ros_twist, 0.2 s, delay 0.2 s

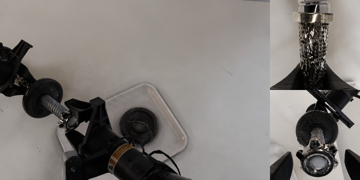R 300 129 119, 55 79 -28, 52 -5 86, 68. L 396 262 63, 16 -41 -90, 82 -45 35, 23. Camera 92 -18 647, 48 5 -88, 11 -99 0

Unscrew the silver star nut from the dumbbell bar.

right_twist: {linear: {x: 0.000, y: 0.000, z: 0.000}, angular: {x: 1.05, y: 1.55, z: -0.53}}
right_gripper: {position: 0.068}
left_twist: {linear: {x: 0.000, y: 0.000, z: 0.000}, angular: {x: 0.00, y: 0.00, z: 0.00}}
left_gripper: {position: 0.000}
